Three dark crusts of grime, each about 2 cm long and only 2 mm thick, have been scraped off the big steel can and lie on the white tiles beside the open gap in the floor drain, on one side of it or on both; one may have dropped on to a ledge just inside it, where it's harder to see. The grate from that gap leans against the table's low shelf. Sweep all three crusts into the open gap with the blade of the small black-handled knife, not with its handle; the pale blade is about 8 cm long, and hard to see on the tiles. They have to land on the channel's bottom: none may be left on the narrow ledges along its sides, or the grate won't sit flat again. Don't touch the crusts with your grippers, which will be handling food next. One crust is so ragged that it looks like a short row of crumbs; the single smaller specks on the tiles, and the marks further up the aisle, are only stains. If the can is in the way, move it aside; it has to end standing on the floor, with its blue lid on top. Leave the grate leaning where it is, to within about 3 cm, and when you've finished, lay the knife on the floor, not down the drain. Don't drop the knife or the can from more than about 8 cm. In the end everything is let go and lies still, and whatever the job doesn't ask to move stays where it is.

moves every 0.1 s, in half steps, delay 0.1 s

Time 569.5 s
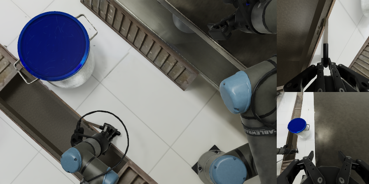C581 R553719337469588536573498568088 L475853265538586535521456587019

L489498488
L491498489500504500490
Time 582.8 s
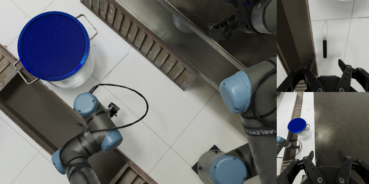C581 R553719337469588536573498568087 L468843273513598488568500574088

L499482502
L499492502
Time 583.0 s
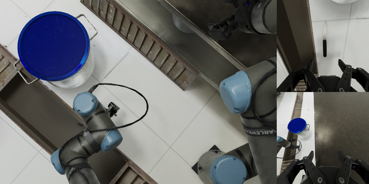C581 R553719337469588536573498568087 L468841273513598488568500574088

hold
hold
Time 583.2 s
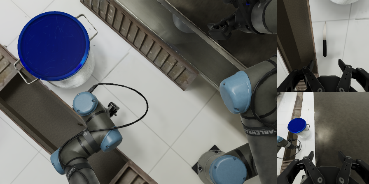C581 R553719337469588536573498568087 L468841273513598488568500574088

hold
hold
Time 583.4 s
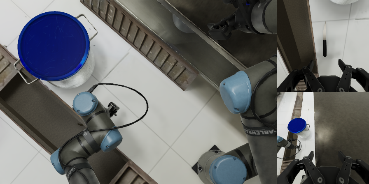C581 R553719337469588536573498568087 L468841273513598488568500574088

hold
hold
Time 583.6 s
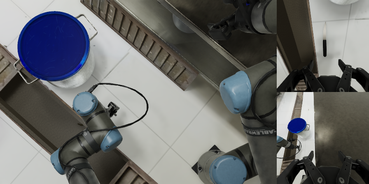C581 R553719337469588536573498568087 L468841273513598488568500574088

hold
hold
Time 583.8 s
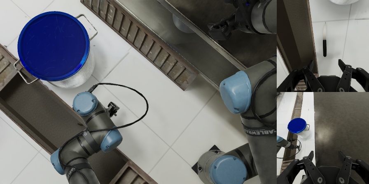C581 R553719337469588536573498568087 L468841273513599489568500574088

hold
hold
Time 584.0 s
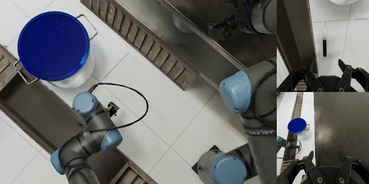C581 R553719337469588536573498568087 L468841273513599489568500574088

hold
hold
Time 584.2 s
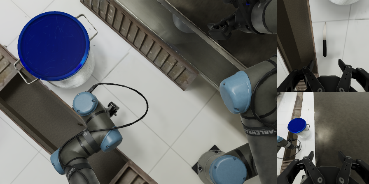C581 R553719337469588536573498568087 L468841273513599489568500574088

done
